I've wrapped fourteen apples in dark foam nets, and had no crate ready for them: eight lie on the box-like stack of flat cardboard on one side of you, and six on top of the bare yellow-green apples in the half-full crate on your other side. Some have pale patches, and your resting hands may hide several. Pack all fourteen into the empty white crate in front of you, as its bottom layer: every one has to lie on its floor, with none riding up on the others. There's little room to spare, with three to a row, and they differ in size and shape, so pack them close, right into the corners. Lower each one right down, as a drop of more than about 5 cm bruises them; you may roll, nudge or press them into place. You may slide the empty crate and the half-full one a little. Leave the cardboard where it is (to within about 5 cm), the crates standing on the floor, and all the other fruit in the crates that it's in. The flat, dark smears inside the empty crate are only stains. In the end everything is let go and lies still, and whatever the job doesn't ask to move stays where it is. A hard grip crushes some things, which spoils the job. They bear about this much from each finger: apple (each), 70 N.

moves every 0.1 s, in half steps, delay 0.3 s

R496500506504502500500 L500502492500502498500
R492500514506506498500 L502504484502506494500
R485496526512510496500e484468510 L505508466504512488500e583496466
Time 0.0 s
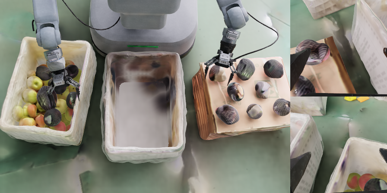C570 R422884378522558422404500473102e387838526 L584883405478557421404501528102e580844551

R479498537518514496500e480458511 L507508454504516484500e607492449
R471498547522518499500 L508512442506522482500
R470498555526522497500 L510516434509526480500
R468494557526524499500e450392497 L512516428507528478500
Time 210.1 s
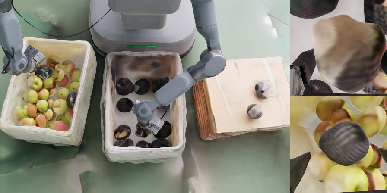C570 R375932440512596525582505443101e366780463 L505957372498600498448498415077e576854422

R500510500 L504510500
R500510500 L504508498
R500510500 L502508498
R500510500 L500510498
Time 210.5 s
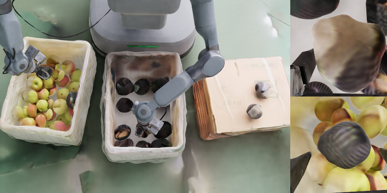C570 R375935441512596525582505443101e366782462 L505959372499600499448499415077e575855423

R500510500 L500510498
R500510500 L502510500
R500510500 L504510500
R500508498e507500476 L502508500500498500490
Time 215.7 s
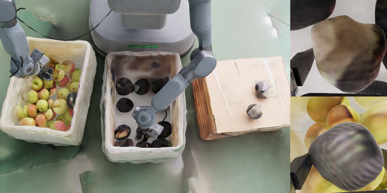C570 R377946442511596525582506443090e371786449 L505973370499600500448499414086e567859426

R506500498
R506500498
R506500498
R506500498
R506498500 L500482500
R506494500 L500464500
R506490500 L494440498
R506490500 L488426500
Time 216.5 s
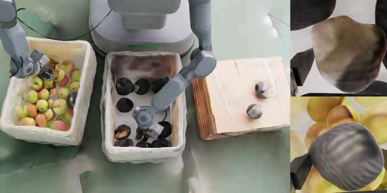C570 R377946442511596526582506443090e371786448 L506972370499600500449499414086e568859426

R506490500500500498504 L486428498
R506488500 L486430500496502504500
R506488502500500500504 L490426502494502504500
R504490502 L492428502494502504500
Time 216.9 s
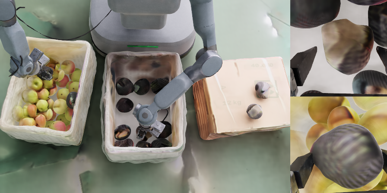C570 R377944443511596526582506443085e370785450 L507961370500600500449500414086e574856424

R504488504500500498504 L490426498492502504500
R504486504500500498504 L492426500492502504500
R502488504 L494428500492502504500
R500472504500500500504e487486540 L494416498490502506500
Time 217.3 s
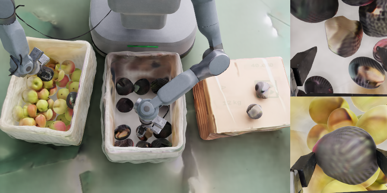C570 R378942442511596525582506443080e370784451 L507948370499600496449496414086e580853423

R500454504e484476558 L494400498488502506500
R506436494502500502500 L494390498488502506500e540456485
R508422486506498504500 L490392500488504506500e537452481
R511420480510496508500 L494424502490504504500
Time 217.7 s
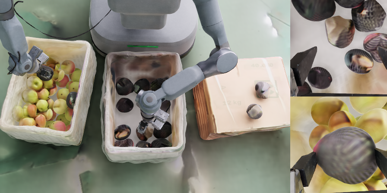C570 R378937442511596525582505443078e369780455 L508932369497599490450490414086e587848422

R507426478514496512500e523450473 L494454504494502502500
R509430480516496514500e525456471 L496470506
R508454484508496508500 L496480502
R508452482508496508500 L496492500e508480490
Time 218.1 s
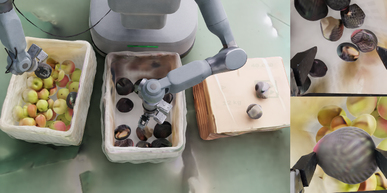C570 R379923440507595530582512443078e371771457 L508915369494598483449483416086e594841420

R506440488514498510500 L496498502e508480492
R505428476516494514500e527468471
R502452482510494510500e506490496 L498502504
R509454480510496508500 L496502504
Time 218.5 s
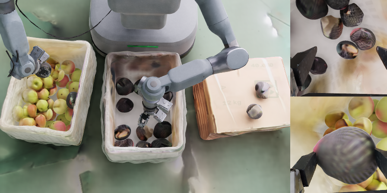C570 R381910436499592539581524446078e375763451 L508911369494598482449482416086e595838419

R508446484512498510500
R503446478510496510500e514486486
R500458486510496508500e498502502
R502470486506498506500 Le506490496
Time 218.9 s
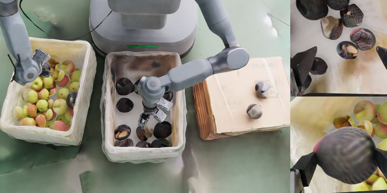C570 R382901433492589546580533449078e379759447 L508912369494598483449482416086e595837418

R500474488504498506500 Le506490496
R498476492504498504500e500500500
R498480492504498504500e496504502
R500486492
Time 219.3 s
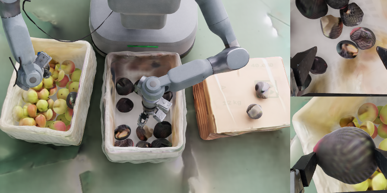C570 R383892430486585551578541453078e382757444 L507911369494598483449482416086e595837418

R498488496504500502500
R498486496
R496488494502498504500
R496488496
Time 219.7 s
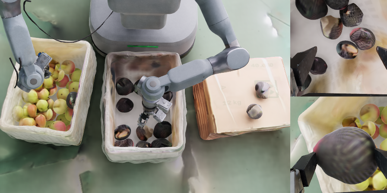C570 R384889429485583553578543454078e383756444 L507912369494598483449482416086e595836418

R498490498502498502500
R498494500
hold
hold
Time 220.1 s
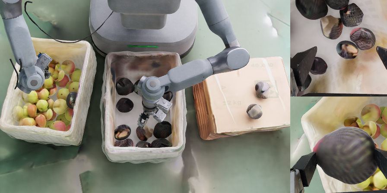C570 R384887428483583554577545455078e384755443 L507912369494598483449482416086e595836417

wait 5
R512500498498502502500 L510492500496502504500
R526500497494504502500 L520484503494502506500
R552498493488508502500 L538468507490502508500
R570496490484512502500 L544456509486502510500
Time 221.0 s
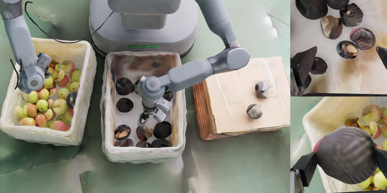C570 R384887428482582554577546455078e384755442 L508911369494598482449481416086e596836418

R556496494488508502500 L534466509490502508500
R556498496488508502500 L532468513492504508500
R566498492484510502500 L542464511488506510500
R580496490482510500500 L558460510486504508500e568494574
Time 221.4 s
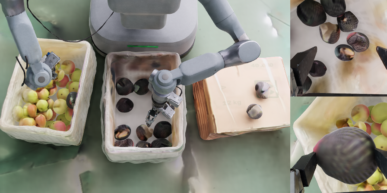C570 R393886426484586548573543447078e385752443 L516905369489596475450473418086e607834425

R552496495488506500500 L532474513492504506500e539504551
R552496497490508500500 L534482515494506502500
R564498492486512502500 L548484517492508500500
R578496490482512500500 L564484518492508498500
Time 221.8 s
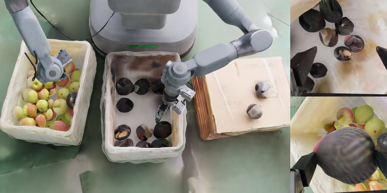C570 R406886424486591539568538437078e387749445 L525898371483593467449463422086e620831437

R552496495488508500500e498498506 L538490515496506500500
R552496497490508500500 L540498517496508496500e525492543
R566498492486512500500 L553504523496512492500e529486553
R578498494484512498500 L569506528498512490500
